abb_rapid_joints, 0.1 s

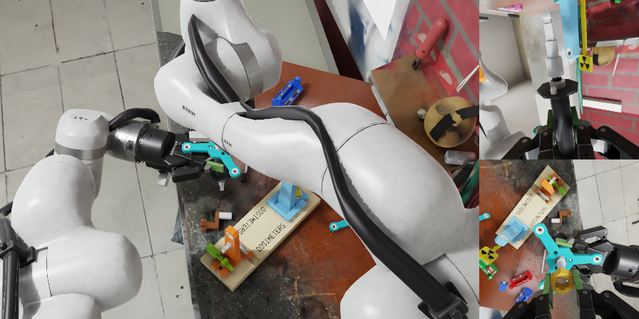R joints 21 10 -4 -98 1 107 -152, 582 -46 334, -1 0 -100, 16 99 0, 30. L joints 3 56 -7 -73 -67 71 -48, 581 -46 219, -50 -87 0, 87 -50 -1, 23. Camera 2 62 1208, 50 -13 -86, -25 -97 0
T_ROB_R: MoveAbsJ [20.7,10.0,-3.7,-97.7,0.8,106.5,-152.3], vmax, fine, tool0;
T_ROB_R: g_MoveTo 30.1;
T_ROB_L: MoveAbsJ [3.3,55.9,-6.7,-72.9,-66.5,70.5,-47.6], vmax, fine, tool0;
T_ROB_L: g_MoveTo 23.1;

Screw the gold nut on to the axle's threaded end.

T_ROB_R: MoveAbsJ [20.7,9.9,-3.5,-98.8,0.9,107.7,-152.1], vmax, fine, tool0;
T_ROB_R: g_MoveTo 0.0;
T_ROB_L: g_MoveTo 0.2;
